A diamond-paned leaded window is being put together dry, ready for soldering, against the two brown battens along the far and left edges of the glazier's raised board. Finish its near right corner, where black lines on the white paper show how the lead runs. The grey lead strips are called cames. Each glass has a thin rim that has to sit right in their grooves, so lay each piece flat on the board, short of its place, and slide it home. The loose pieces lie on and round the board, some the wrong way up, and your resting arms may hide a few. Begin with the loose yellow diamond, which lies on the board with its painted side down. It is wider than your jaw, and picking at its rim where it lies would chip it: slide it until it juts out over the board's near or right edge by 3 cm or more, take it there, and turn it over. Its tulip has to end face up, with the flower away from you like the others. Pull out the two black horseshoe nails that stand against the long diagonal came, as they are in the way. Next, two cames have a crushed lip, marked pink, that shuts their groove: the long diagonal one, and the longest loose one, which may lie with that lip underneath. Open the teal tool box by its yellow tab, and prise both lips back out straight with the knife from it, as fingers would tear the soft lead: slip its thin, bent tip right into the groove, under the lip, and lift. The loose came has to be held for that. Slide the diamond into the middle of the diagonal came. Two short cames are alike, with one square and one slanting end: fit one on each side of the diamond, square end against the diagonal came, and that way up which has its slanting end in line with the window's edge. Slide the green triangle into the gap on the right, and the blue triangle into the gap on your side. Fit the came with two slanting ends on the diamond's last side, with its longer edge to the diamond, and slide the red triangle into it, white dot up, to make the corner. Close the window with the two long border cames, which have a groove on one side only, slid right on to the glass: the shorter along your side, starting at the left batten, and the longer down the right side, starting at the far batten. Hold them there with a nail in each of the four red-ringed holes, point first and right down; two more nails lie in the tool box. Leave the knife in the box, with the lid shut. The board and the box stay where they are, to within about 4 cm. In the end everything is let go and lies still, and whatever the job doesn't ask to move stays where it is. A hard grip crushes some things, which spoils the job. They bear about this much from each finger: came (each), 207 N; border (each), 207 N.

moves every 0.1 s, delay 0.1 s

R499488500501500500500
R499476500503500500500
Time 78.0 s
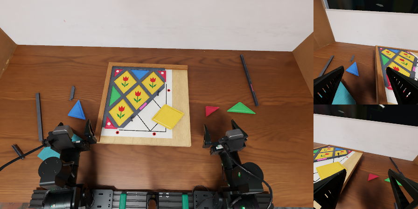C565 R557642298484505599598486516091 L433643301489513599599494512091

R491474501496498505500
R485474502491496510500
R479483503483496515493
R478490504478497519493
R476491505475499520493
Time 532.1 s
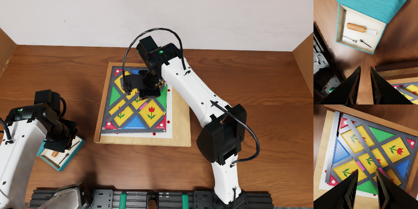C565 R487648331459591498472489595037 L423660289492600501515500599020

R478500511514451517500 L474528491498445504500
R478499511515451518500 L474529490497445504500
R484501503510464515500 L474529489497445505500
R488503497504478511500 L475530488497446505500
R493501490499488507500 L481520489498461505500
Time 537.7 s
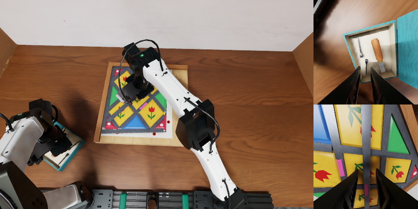C565 R482663338475597499428482567037 L410675284490599490430500571020

hold
R500500501500500500492
R500500501500500500492
R500500501500500500484
R499499501501500501484
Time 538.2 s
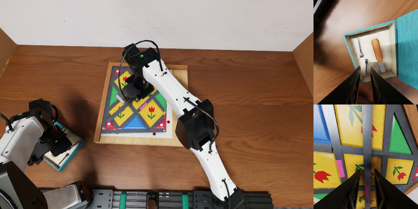C565 R482663337476597498428483567027 L410675284490599490430500571020

R499499501501500501485
R500499500500500500489
R500499499500500500489
R500499500500500500494
R500500500500500500490
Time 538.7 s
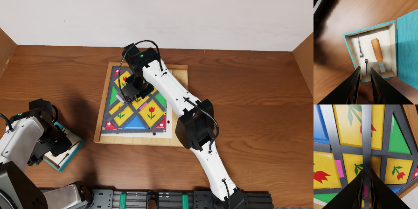C565 R482663338476597499428482567014 L410675284490599490430500571020

R500500500500500500494
R500484500502500502494
R500469500505500504494
R501458500507502506490
R503446500508505507490
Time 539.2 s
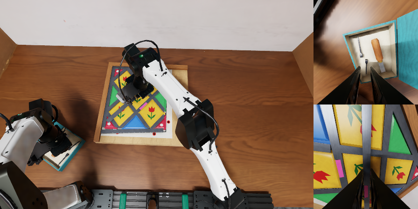C565 R482663338476597499428483567014 L410675284490599490430500571020

R509447500505515507490
R515454501502526505490
R519467500498534504490
R523476501497539502490
R526478502496541502490
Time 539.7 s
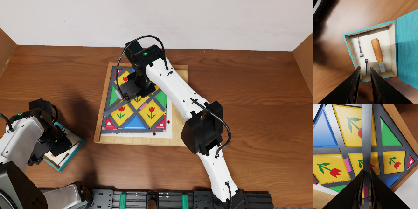C565 R484656335475597503443483580014 L410675284490599490430500571020

R528475504497542502490
R527472505498543503490
R527471505499544504490
R526472505499544504490
R527473504499544503490
